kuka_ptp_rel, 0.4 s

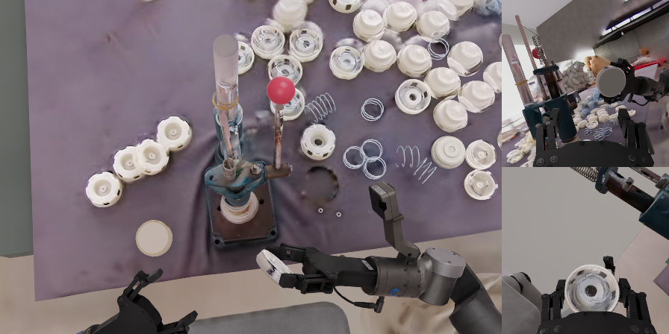R joints -14 44 -19 -112 82 27 53, 276 -47 228, 19 93 33, 60 16 -79, 66. L joints 32 29 0 -107 -39 -48 -64, 258 108 205, 33 -84 42, -81 -48 -34, 72. Camera 224 2 1011, 25 -4 -97, -15 -99 0

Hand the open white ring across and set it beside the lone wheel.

R: PTP_REL {A1 -5.80, A2 -11.02, A3 -2.74, A4 -4.05, A5 9.63, A6 2.39, A7 -7.95}
R: GRIP(52.0)
L: PTP_REL {A1 -4.93, A2 -6.19, A3 7.20, A4 -0.70, A5 4.78, A6 -3.26, A7 1.90}
L: GRIP(72.4)
